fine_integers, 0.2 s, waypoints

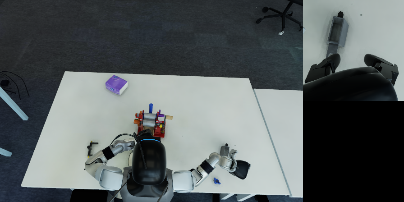R 142 -470 56, 47 -17 -87, -15 -98 11, 46, tips -16 56 131, -17 111 128, -50 43 60. L 262 8 66, 60 -6 -80, -10 -100 0, 79, tips 15 36 125, 15 127 134, 45 40 55. Camera -152 3 1053, 56 -1 -83, 2 -100 3
14153,-46993,5590,28987,-1841,7452,4597,-1582,5566,13083,-1719,11050,12804,-4975,4292,5982,26204,822,6571,29419,-1394,9931,7935,1518,3637,12522,1474,12658,13357,4500,3975,5471

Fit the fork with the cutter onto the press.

14138,-46985,5572,28986,-1866,7472,5085,-1580,5577,13083,-1704,10995,12797,-4973,4294,5964,24202,1041,9122,29435,-468,9467,4432,1421,3949,12562,1431,12426,13370,4500,3976,5466
